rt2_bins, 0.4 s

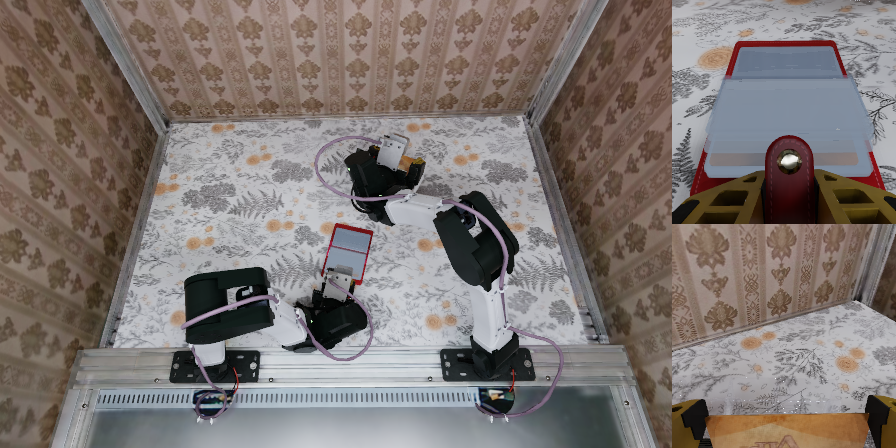R 476 -138 151, 83 -51 -22, -51 -86 6, 84. L 200 19 18, 89 -20 -42, -24 -97 -4, 21. Camera -166 -1 954, 49 3 -87, 0 -100 -3

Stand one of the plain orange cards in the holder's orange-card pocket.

0 130 127 127 129 127 128 43 128 128 128 128 128 128 255
